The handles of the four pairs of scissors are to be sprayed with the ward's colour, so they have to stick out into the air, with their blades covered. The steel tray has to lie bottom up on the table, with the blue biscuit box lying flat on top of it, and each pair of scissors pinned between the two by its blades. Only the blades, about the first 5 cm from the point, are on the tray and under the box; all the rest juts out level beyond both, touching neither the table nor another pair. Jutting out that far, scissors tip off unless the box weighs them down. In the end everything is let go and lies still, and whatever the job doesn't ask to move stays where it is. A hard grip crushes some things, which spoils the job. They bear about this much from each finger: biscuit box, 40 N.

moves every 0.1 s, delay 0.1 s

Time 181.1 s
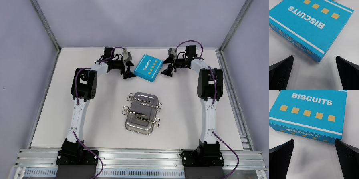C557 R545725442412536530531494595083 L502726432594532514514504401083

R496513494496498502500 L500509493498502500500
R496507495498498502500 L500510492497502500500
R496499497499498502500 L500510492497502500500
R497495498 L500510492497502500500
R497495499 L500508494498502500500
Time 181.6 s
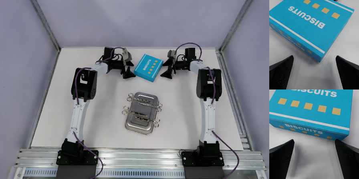C557 R545729441411536528530498595083 L502727432594532514514504401083

R498496499 L500506495
R499497500 L500503496
R499497500 L500501496
R499497500 L500500497
R499497501
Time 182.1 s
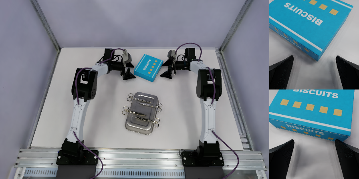C557 R545729440411536527529499596083 L502729431594532513512503401083

R499497502
R500496502 L500498501
R500497502 L500498501
R500497502 L500498501
R500498502 L500498501
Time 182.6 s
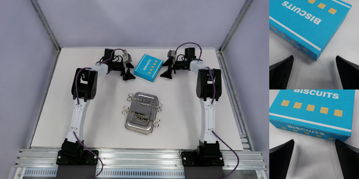C557 R544729440411536527529499596083 L502729430594532512512502401083

R500498502 L500497501
R500498502 L500498501
L500498501
L500498501
R510497506502499502500 L500498501
R519495511502499504500 L500498501
R522497514500499505500 L500498501
R522505510495500505500 L500498501
R505513506492501503500 L500498501
R484518504491501500500 L500498501
